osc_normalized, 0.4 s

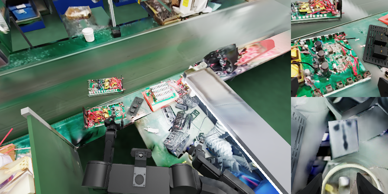R 250 -400 49, 46 -19 -87, -40 -91 -2, 43. L 448 221 96, 93 -2 -38, -1 -100 2, 99. Camera -86 -9 1227, 56 0 -83, 5 -100 3

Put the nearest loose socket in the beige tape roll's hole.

[0.119, -0.077, 0.084, -0.049, -0.119, 0.066, -0.11, 0.000, 0.000, 0.000, 0.000, 0.000, 0.000, -0.98]
